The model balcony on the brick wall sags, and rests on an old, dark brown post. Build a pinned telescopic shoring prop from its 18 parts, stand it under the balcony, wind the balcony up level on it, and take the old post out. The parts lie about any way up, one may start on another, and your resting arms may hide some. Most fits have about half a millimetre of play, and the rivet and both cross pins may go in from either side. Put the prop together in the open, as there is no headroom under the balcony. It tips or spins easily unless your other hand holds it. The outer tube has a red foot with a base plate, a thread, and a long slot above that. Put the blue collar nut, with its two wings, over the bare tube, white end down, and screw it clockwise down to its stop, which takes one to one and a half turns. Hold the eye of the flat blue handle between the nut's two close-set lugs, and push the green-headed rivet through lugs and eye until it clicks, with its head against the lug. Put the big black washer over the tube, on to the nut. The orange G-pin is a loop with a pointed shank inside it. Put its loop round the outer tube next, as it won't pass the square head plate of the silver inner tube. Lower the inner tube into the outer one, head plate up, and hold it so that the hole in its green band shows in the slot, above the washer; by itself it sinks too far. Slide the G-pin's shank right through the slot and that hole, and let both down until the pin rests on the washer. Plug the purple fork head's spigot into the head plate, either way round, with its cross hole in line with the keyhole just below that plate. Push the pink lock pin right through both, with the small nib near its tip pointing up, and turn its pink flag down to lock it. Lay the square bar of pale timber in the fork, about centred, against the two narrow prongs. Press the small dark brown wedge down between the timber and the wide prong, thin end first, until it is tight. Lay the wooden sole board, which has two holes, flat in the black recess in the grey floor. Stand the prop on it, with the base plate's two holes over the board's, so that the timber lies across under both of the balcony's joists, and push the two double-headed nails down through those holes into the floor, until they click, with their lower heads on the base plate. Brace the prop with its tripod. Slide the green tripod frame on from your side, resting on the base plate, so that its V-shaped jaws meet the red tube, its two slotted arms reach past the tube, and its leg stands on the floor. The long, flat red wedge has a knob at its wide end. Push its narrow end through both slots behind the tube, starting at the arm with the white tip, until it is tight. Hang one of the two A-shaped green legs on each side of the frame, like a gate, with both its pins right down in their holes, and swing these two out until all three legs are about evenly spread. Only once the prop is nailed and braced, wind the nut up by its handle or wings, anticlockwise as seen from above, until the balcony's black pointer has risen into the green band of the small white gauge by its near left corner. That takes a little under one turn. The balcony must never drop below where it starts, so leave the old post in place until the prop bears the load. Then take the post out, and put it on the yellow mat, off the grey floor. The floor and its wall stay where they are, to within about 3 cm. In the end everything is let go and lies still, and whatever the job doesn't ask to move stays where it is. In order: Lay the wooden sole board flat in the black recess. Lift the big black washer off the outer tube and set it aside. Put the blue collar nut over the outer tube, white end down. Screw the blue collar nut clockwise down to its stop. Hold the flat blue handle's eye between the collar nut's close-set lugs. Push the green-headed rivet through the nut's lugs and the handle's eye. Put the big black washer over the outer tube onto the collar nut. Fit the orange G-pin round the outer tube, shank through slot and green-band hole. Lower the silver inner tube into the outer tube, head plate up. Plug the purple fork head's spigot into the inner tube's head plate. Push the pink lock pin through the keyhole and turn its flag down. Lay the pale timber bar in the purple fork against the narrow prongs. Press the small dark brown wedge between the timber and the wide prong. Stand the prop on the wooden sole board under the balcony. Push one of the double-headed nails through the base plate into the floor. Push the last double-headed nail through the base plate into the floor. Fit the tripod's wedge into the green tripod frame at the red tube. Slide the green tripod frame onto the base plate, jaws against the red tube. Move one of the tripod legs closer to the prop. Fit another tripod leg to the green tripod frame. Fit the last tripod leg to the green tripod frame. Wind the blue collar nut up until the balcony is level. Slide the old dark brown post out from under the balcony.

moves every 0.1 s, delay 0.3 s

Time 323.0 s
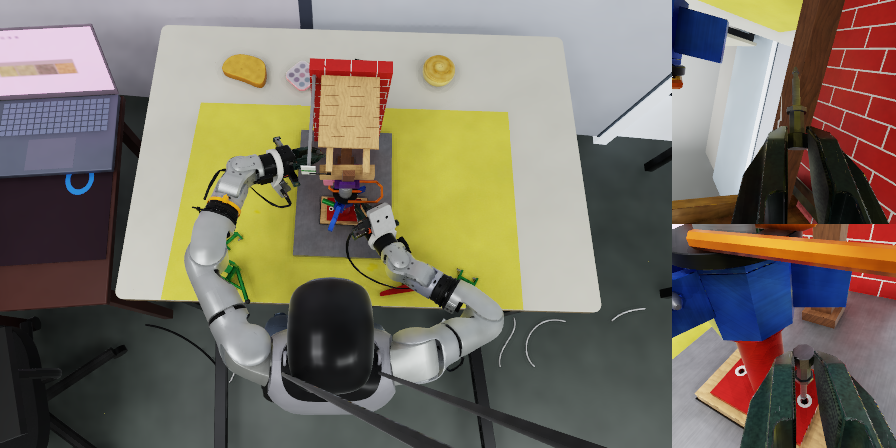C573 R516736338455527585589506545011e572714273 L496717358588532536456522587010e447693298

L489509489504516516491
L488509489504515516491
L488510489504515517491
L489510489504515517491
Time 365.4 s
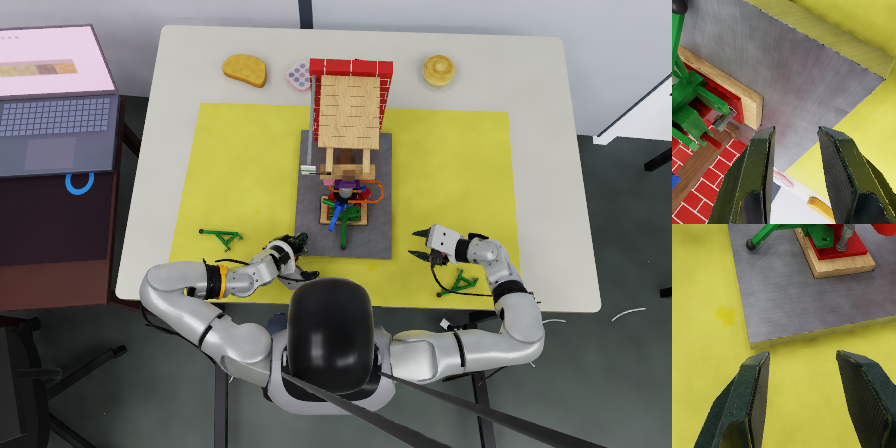C573 R546740315422557526525491596037e581693263 L483745321536573558416552487024e429691283

R533509469495484484500 L475501504490479502500e497501496
R533509469494484484500 L475501505490479502500
R533509469494483485500 L474500506490479503500
R534509469494483485500 L473501504490478503500
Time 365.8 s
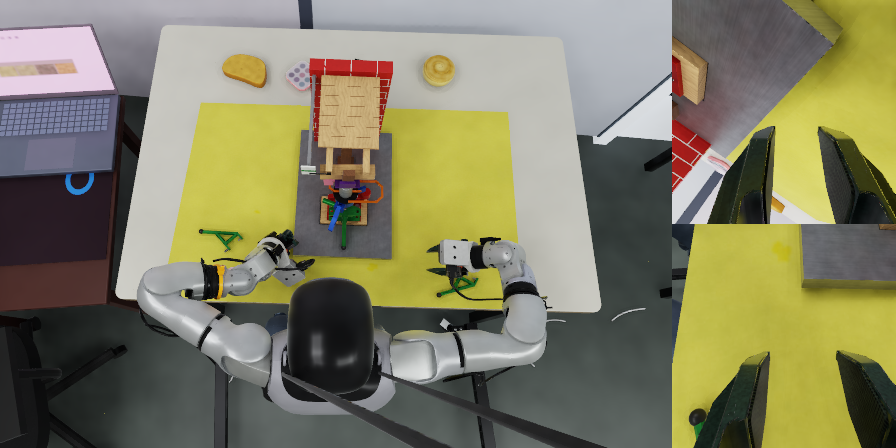C573 R555743305429570507502492600037e581691262 L474746322519581556421546460024e428690282

R534508470495483485500 L473500504490478503500
R523506479496490489500 L473500504490478503500
R514503489498496494500 L474500505490478502500
R508501494498501497500 L475501504491478502500
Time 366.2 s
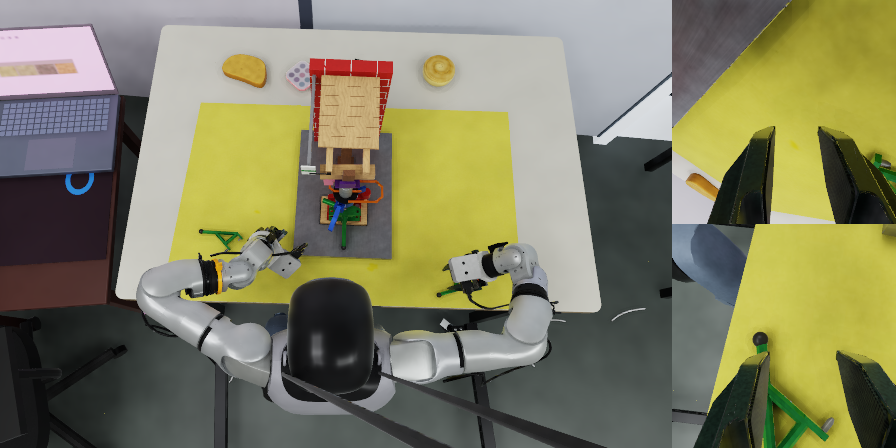C573 R565746295442581488479499598037e581691262 L465747323502588548432537436024e428690282

R506500496 L475501504491478502500
R505501496498502498500 L474500505491478503500
R505500497 L474499505490478503500
R503501498 L483499504494486501500
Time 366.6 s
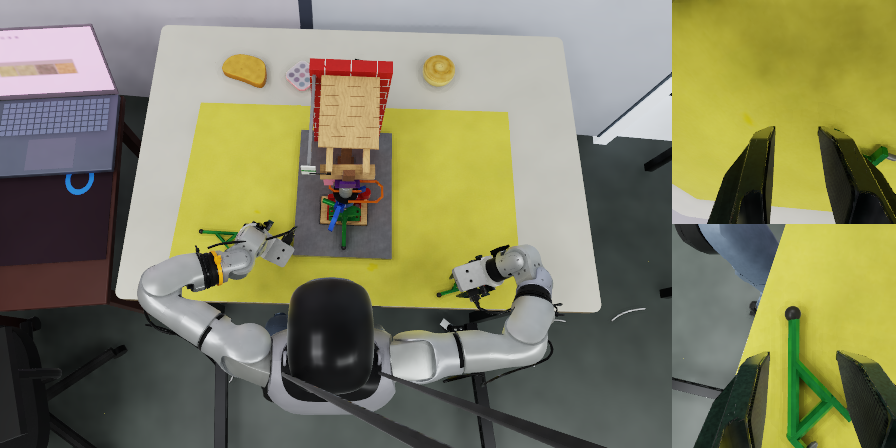C573 R569747291448584483471501596037e581690262 L457747323488593536450525417024e429689283

R502500499 L485499503495487501500
L486498503495487501500
L485498504495486501500
L490498504497491500500
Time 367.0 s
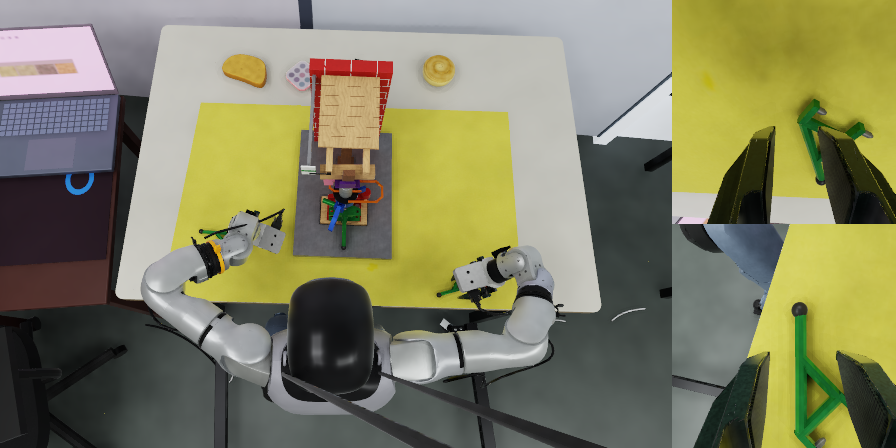C573 R570747291449584483472503596037e581690262 L449748324478595523468515407024e430689285

L492498503498492500500
L493498503498493500500
L492497504497492500500
L491497504497492500500
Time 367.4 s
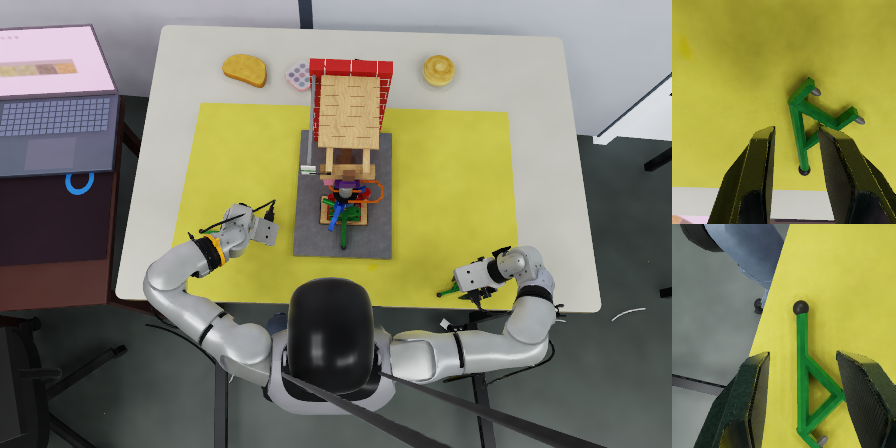C573 R570747290450585483472503596037e581690262 L444748324474596514480509402024e431689286

L492498504497492500500
L493498503498493500500
L496498503499495500500
L498498502
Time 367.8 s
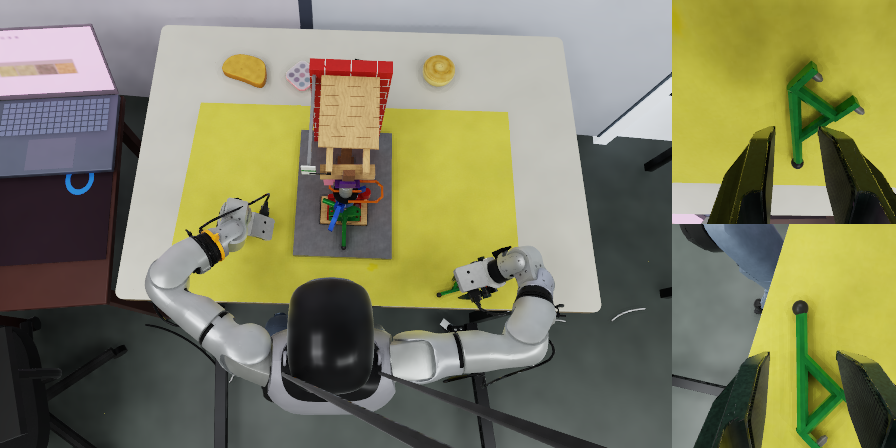C573 R570747291449585483473503596037e581690262 L442748325472596508488505401024e432689286

L500498502
L500498502
L500498502
L500498502
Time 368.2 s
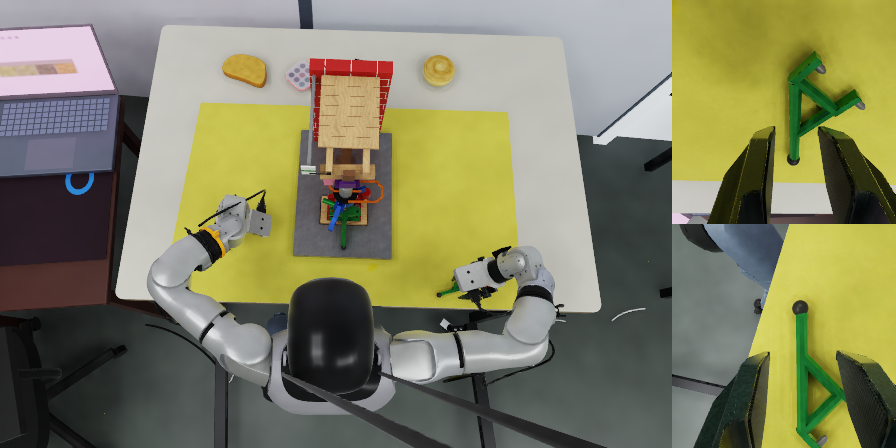C573 R570747291449585483473503596037e581690262 L440748325471596505492503400024e432689287

L499498502
hold
hold
hold
hold
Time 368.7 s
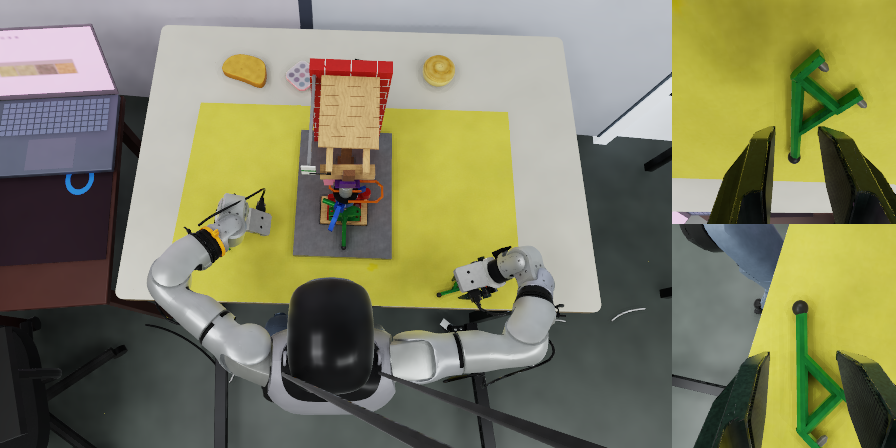C573 R570747291449585483473503596037e581690262 L440748325472596505493503400024e432689287

R497508499501500500480 L499505500500500500491
R494514499501500499480 L497509500500499499491
R493517497501499499489 L497512499499499499495
R492515497 L497510499
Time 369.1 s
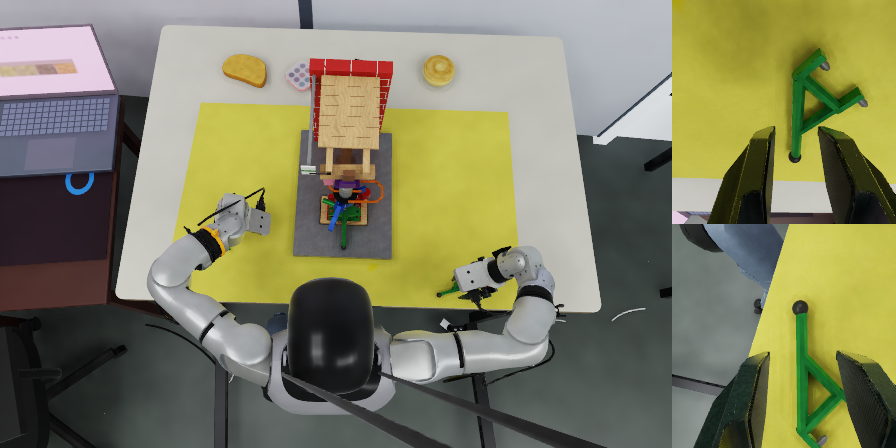C573 R570747291449585483473503596033e581690262 L440748326472596505493503400022e432689287

R493512497 L498508500
R493510497 L498507500
R493510497 L498507500
R493510497 L498507500
